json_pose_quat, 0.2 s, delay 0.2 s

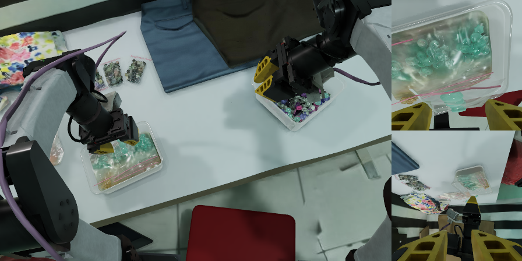R 334 -45 230, -3 73 -68, -100 -6 -2, 22. L 260 262 111, -10 -18 -98, 26 -95 14, 48. Camera -4 -2 745, 42 13 -90, 5 -99 -12
{"right": {"position": [0.334, -0.045, 0.230], "rotation": [0.282, -0.671, 0.624, 0.285], "gripper": 0.022}, "left": {"position": [0.260, 0.262, 0.111], "rotation": [0.081, 0.986, 0.129, -0.060], "gripper": 0.048}}

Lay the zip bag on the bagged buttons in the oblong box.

{"right": {"position": [0.334, -0.044, 0.230], "gripper": 0.021}, "left": {"position": [0.245, 0.275, 0.103], "rotation": [0.038, 0.980, 0.150, -0.126], "gripper": 0.044}}
